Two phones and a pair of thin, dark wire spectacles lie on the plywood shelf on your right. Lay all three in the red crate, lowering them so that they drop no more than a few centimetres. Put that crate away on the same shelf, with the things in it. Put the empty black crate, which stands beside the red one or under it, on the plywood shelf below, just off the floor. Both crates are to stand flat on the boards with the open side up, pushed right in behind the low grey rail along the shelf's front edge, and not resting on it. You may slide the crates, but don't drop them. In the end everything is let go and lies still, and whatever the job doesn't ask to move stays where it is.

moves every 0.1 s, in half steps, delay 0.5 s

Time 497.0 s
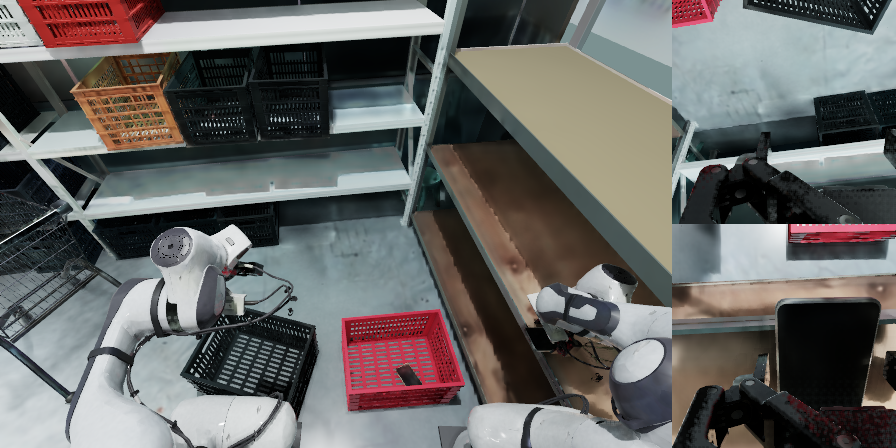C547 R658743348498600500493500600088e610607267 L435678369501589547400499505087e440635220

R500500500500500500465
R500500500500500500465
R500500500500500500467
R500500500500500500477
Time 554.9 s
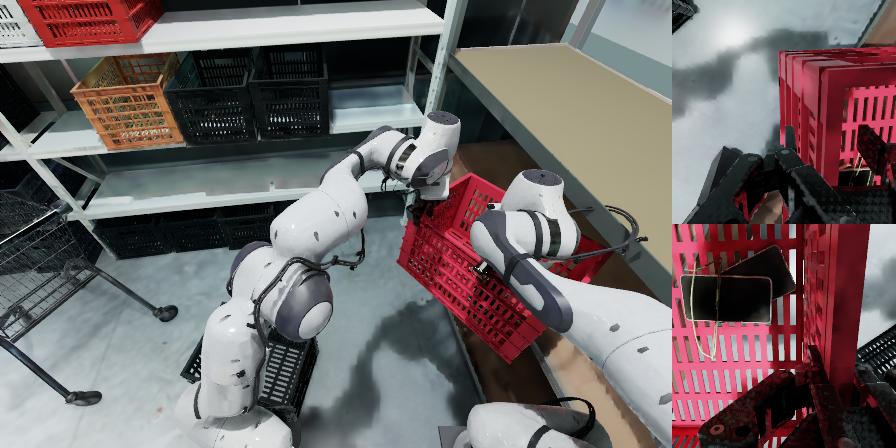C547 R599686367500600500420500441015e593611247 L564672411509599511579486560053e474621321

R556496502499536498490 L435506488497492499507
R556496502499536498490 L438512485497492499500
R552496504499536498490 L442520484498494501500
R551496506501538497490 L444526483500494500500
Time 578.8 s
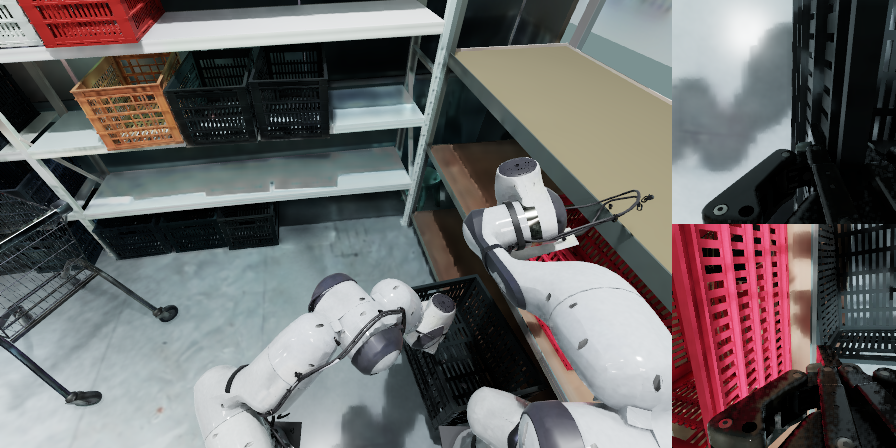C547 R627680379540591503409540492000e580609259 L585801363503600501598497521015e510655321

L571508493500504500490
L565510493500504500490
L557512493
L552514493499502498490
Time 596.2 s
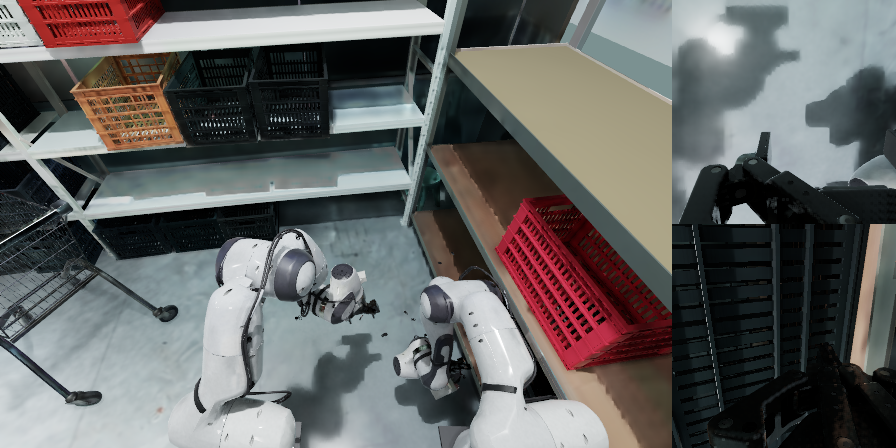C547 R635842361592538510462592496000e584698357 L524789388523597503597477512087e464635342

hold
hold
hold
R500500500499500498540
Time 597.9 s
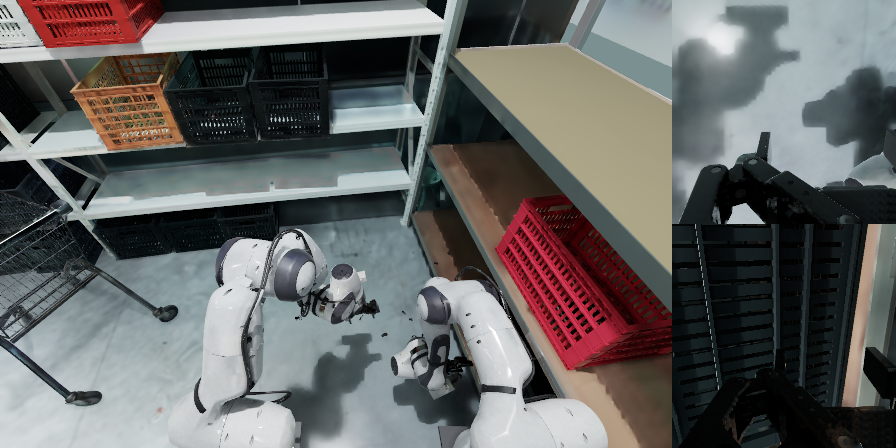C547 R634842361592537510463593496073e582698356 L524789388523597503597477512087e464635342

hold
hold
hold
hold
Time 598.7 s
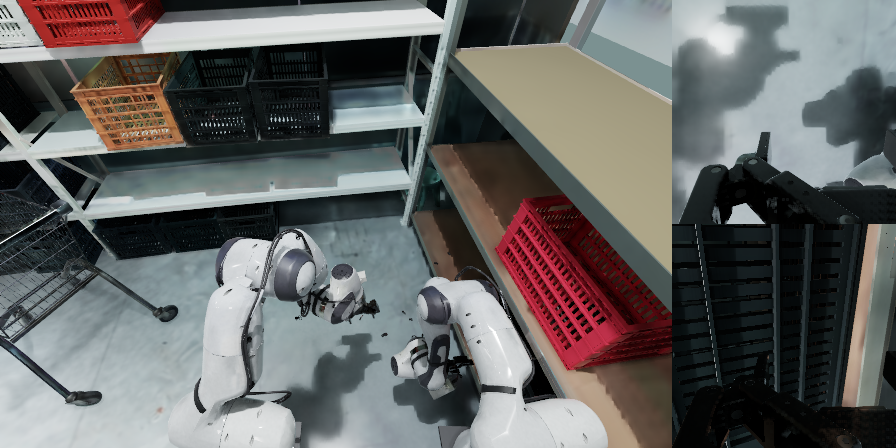C547 R634842361592537510463593496088e582698356 L524789388523597503597477512087e464635342

hold
hold
hold
hold
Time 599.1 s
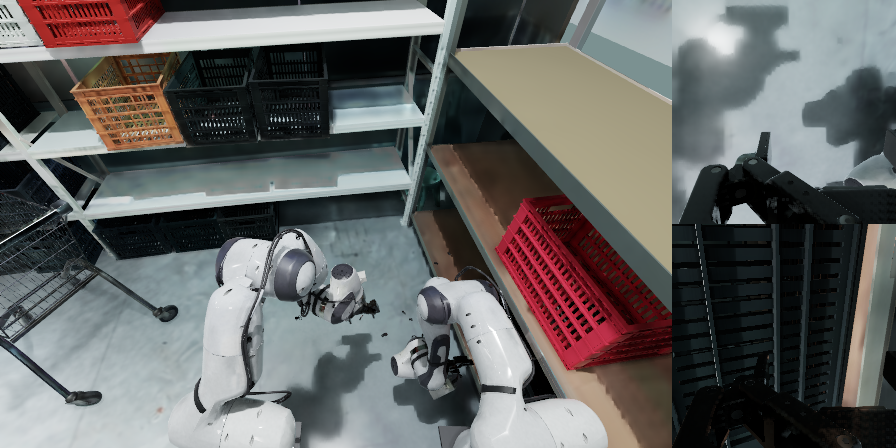C547 R634842361592537510463593496088e582698356 L524789388523597503597477512087e464635342

hold
hold
hold
hold
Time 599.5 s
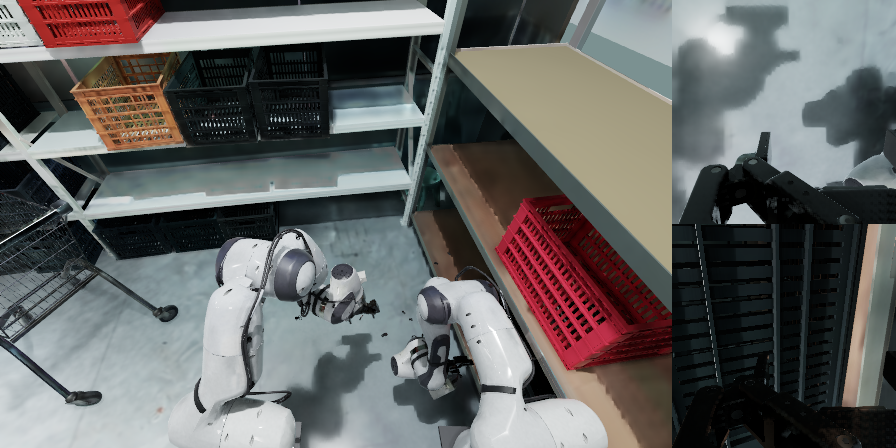C547 R634842361592537510463593496088e582698356 L524789388523597503597477512087e464635342

done
